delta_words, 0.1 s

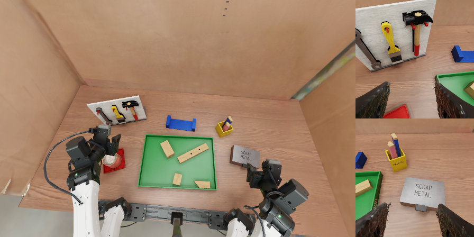R 350 673 134, 9 57 82, 99 0 -10, 58. L -294 652 268, 14 52 84, 98 1 -18, 57. Camera 881, 1 87 48, 100 -1 0

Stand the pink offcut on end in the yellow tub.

R right 0 open 1 L left 10 down 4 near 36 tipnear 1 ccw 3 tipleft 1 open 1
